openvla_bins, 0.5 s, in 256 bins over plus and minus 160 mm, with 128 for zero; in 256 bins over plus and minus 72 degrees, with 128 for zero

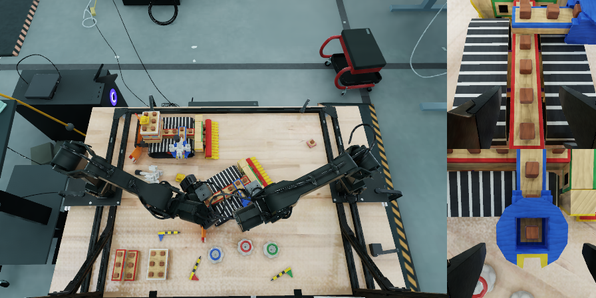R 108 190 877, -13 20 97, 86 -46 21, 79. L -39 169 920, 60 -2 80, 51 78 -37, 49. Camera 1016, 0 -43 -90

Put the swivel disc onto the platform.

130 102 132 128 131 127 125 117 121 112 128 128 128 159
